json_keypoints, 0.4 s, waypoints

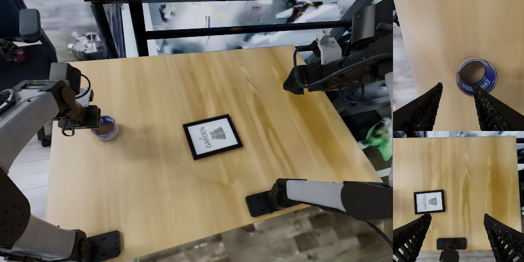R 268 -359 303, 47 -1 -89, -4 -100 -1, 94. L 374 268 83, 25 3 -97, -10 -99 -6, 57. Camera 5 57 678, 41 -21 -89, -24 -96 12
{"right": {"points": [212.0, -358.1, 408.9, 269.9, -302.5, 303.1, 265.8, -416.4, 302.3]}, "left": {"points": [344.6, 264.1, 199.0, 370.7, 229.6, 80.6, 378.0, 305.9, 84.9]}}

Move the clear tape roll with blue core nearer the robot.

{"left": {"points": [358.8, 265.4, 154.9, 383.6, 236.9, 36.5, 390.3, 300.6, 40.0]}}
